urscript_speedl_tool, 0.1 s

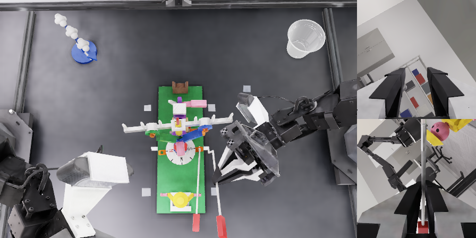R 67 596 60, -80 36 -49, 56 75 -36, 3. L -73 348 -116, 62 -34 -71, -52 -86 -4, 23. Camera 800, -1 96 29, 100 1 0

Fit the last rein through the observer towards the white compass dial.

speedl(in_tool([0.003, -0.005, 0.000, 0.00, 0.00, 0.00]), a=5) # right
rq_move(255) # right
speedl(in_tool([-0.025, -0.013, 0.012, 0.02, -0.24, 0.32]), a=5) # left
rq_move(154) # left
